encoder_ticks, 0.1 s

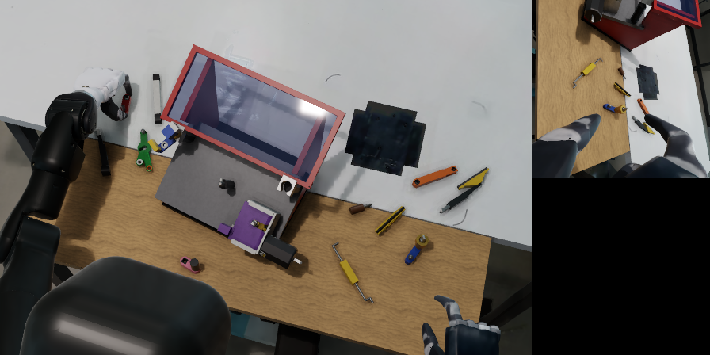R joints -19 -93 66 -49 11 25 -62, 322 -296 219, 63 49 -60, 71 -5 70, 42, tips 1 85 169, 1 145 182, -12 97 120, -32 101 120, -51 103 119. L joints -49 31 -7 43 58 7 -37, 607 353 22, 3 -18 -98, 98 22 -1, 41, tips -14 103 157, -14 166 162, 5 116 106, 20 117 104, 41 119 105. Camera -16 -147 1315, 39 13 -91, 31 -95 0
1827,986,2798,1492,2168,2334,1348,42,1,85,169,1,145,182,-12,97,120,-32,101,120,-51,103,119,1495,2395,1966,2534,2706,2132,1631,41,-14,103,157,-14,166,162,5,116,106,20,117,104,41,119,105

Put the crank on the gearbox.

1827,986,2798,1492,2168,2334,1348,40,1,84,170,1,145,182,-12,97,120,-32,101,120,-51,103,119,1492,2399,1968,2521,2706,2140,1624,0,-14,103,157,-14,166,162,5,116,106,20,117,104,41,119,105
